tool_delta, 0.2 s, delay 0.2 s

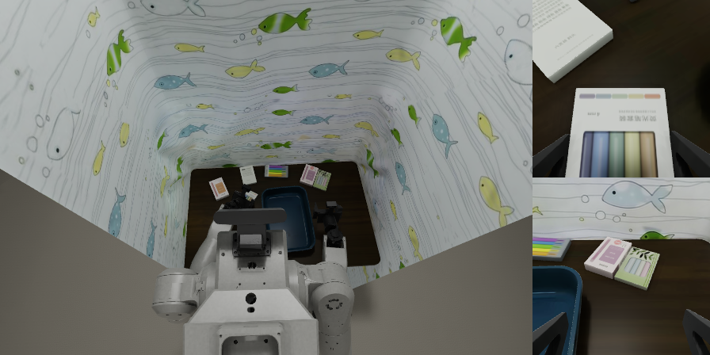R 296 1263 524, -3 36 93, 100 -1 4, 89. L -94 1402 618, 35 70 62, 87 1 -50, 75. Camera 1421, 1 88 47, 100 -1 0

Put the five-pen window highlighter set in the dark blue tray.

R500500500 L538503468499501501484
